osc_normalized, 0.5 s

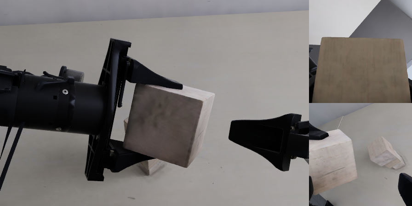R 217 -124 294, 51 75 -42, 36 -63 -68, 100. L 246 -8 290, 8 -92 -39, 65 -24 72, 78. Camera -18 12 686, 59 -3 -81, -5 -100 0

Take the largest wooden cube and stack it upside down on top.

[0.051, -0.187, -0.170, -0.201, -0.023, -0.165, -0.99, 0.041, 0.009, -0.058, 0.283, -0.442, -0.242, 0.25]
